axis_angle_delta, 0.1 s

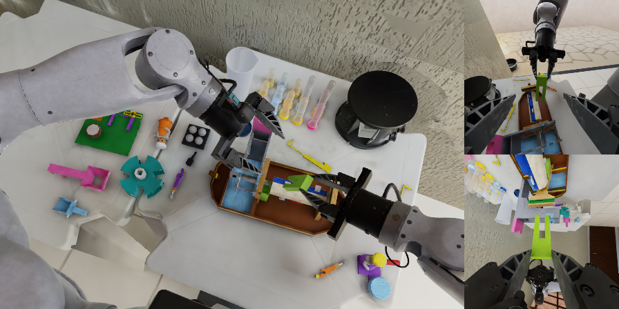R 328 -64 301, 24 89 -39, -97 22 -10, 30. L 348 27 339, -11 -82 -56, -98 16 -5, 82. Camera 100 12 897, 37 13 -92, 34 -94 0

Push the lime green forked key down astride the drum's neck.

right position: 1.0 1.8 -0.9; rotation: -0.76 0.11 0.64 5.2; gripper: 0.0
left position: 1.4 2.5 0.0; rotation: 0.57 -0.06 0.82 4.7; gripper: 8.2
